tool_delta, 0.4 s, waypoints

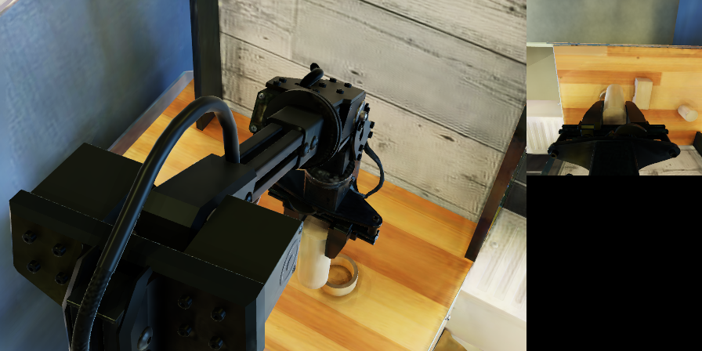R 48 558 359, -1 100 1, -86 -1 50, 29. Camera 681, 0 80 60, 100 0 0

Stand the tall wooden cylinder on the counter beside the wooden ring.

R496448508501504501471
